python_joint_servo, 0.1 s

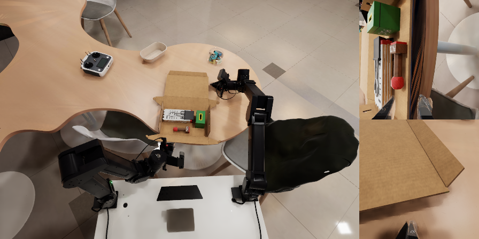R joints -8 157 129 -19 -63 -47, 620 -227 23, 39 85 -35, 91 -41 0, 0. L joints -67 89 17 44 -28 65, 220 23 50, 73 -51 -46, -50 6 -86, 21. Camera -145 12 875, 53 -3 -85, -5 -100 1
right.servo_j([-0.132, 2.747, 2.247, -0.325, -1.095, -0.812])
right.gripper.move(0.000)
left.servo_j([-1.166, 1.546, 0.289, 0.775, -0.488, 1.131])
left.gripper.move(0.021)

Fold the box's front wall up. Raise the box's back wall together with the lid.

right.servo_j([-0.121, 2.745, 2.232, -0.296, -1.085, -0.794])
left.servo_j([-1.132, 1.586, 0.293, 0.820, -0.456, 1.147])
left.gripper.move(0.020)
